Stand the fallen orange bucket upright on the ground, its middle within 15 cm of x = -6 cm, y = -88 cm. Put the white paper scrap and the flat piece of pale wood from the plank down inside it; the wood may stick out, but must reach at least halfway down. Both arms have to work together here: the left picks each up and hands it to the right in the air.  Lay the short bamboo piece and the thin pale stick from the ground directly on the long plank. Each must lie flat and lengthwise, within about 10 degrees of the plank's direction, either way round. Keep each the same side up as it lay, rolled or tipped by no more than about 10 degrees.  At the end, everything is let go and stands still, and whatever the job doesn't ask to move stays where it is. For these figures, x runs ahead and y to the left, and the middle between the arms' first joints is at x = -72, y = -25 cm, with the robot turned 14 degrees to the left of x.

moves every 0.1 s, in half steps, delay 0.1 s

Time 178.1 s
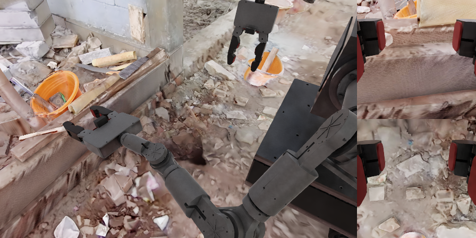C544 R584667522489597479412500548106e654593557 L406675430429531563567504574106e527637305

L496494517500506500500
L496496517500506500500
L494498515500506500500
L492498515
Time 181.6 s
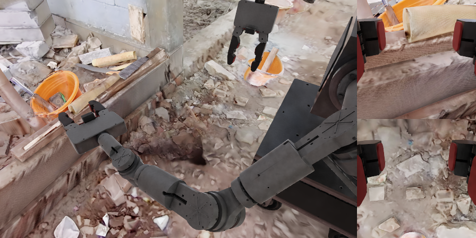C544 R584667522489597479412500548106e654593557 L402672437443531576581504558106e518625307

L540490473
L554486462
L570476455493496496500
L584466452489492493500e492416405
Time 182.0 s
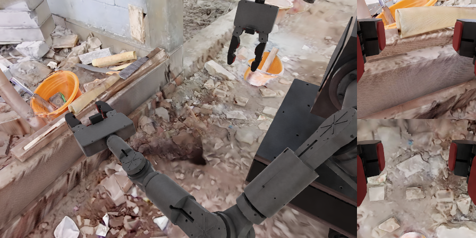C544 R584667522489597479412500548106e654593557 L414669431443533575580504559106e520621295

L575462452491492494500
L567468454491494494500
L546476470493496494500
L523484481496496499500e504482483
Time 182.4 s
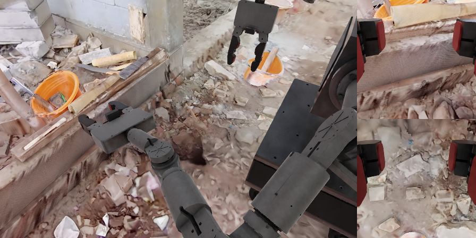C544 R584667522489597479412500548106e654593557 L429661423442540571578504562106e519607282

L509494490e506506493
L505502497
hold
hold
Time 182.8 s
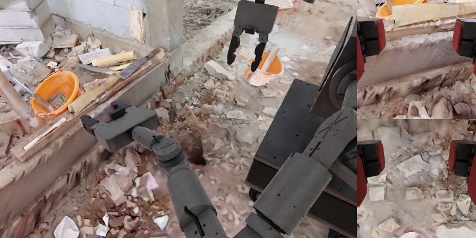C544 R584667522489597479412500548106e654593557 L430661422441540570578504563106e519605280

hold
hold
hold
hold
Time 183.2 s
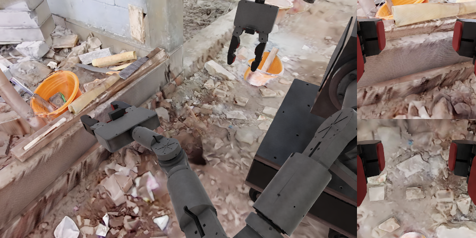C544 R584667522489597479412500548106e654593557 L430661422441541570578504563106e519605280

hold
hold
hold
hold
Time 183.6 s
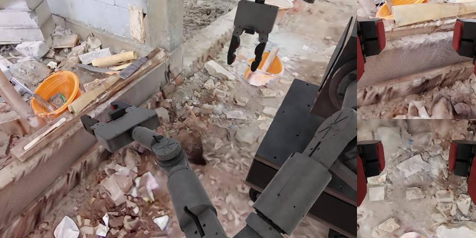C544 R584667522489597479412500548106e654593557 L430661422441540570578504563106e519605280

hold
hold
hold
hold
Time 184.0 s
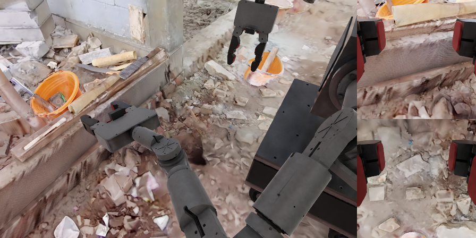C544 R584667522489597479412500548106e654593557 L430661422441540570578504563106e519605280

done
